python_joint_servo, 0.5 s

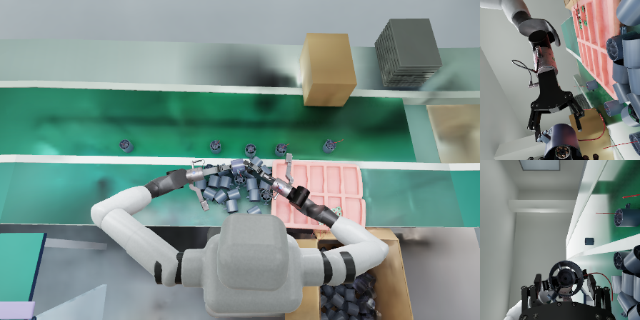R joints 11 46 -53 -104 125 8 16, 392 6 216, 54 84 1, 0 1 -100, 69. L joints -66 54 114 -86 51 -14 52, 393 59 213, 21 -98 0, 25 6 -97, 23. Camera 32 29 1347, 32 0 -95, 0 -100 -1
right.servo_j([0.190, 0.807, -0.919, -1.812, 2.182, 0.146, 0.284])
right.gripper.move(0.069)
left.servo_j([-1.155, 0.936, 1.982, -1.509, 0.898, -0.246, 0.910])
left.gripper.move(0.023)

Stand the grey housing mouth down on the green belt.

right.servo_j([0.213, 0.769, -0.930, -1.788, 2.173, 0.144, 0.261])
right.gripper.move(0.071)
left.gripper.move(0.000)
